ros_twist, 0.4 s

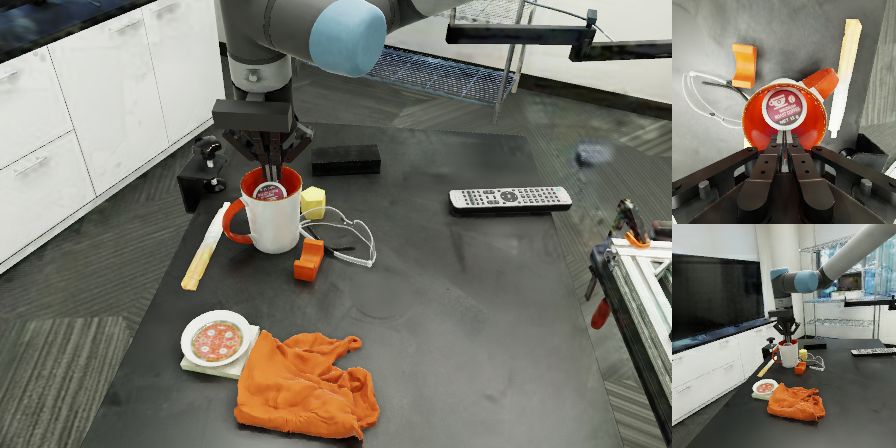R 613 -245 121, -1 -12 -99, 100 -3 0, 1. Camera 487 404 577, 4 -76 -65, -100 -6 1

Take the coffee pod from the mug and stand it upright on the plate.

twist: {linear: {x: 0.000, y: -0.001, z: -0.006}, angular: {x: -0.03, y: 0.00, z: 0.00}}
gripper: {position: 0.000}
